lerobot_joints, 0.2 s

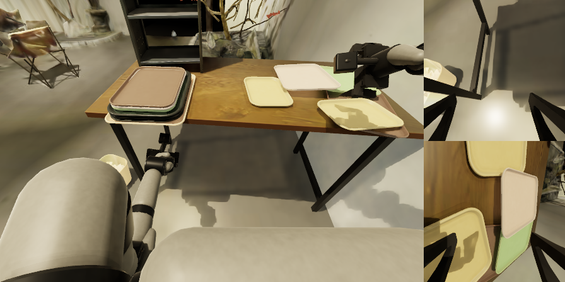R joints -76 85 -67 -110 9 9 -33, 547 -331 147, 70 12 -70, 71 -2 71, 90. L joints 7 13 0 -97 0 40 1, 584 279 -254, 73 14 -67, 1 -98 -19, 89. Torso joints 360. Base. Camera 63 59 375, 70 0 -71, 0 -100 1
{"right_j1.pos": -75.6, "right_j2.pos": 85.4, "right_j3.pos": -67.4, "right_j4.pos": -109.9, "right_j5.pos": 8.8, "right_j6.pos": 9.5, "right_j7.pos": -32.5, "right_grip.pos": 99, "left_j1.pos": 6.7, "left_j2.pos": 13.3, "left_j3.pos": 0.5, "left_j4.pos": -97.2, "left_j5.pos": 0.3, "left_j6.pos": 39.9, "left_j7.pos": 1.1, "left_grip.pos": 99, "t1.pos": 360.0, "forward.pos": 0.0, "left.pos": 0.0, "turn_left.pos": 0.0}

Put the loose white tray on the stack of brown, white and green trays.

{"right_j1.pos": -75.6, "right_j2.pos": 85.4, "right_j3.pos": -67.3, "right_j4.pos": -109.9, "right_j5.pos": 8.8, "right_j6.pos": 9.5, "right_j7.pos": -32.5, "right_grip.pos": 99, "left_j1.pos": 6.7, "left_j2.pos": 13.3, "left_j3.pos": 0.5, "left_j4.pos": -97.2, "left_j5.pos": 0.3, "left_j6.pos": 39.9, "left_j7.pos": 1.1, "left_grip.pos": 99, "t1.pos": 360.0, "forward.pos": 9.5, "left.pos": 1.4, "turn_left.pos": 0.1}
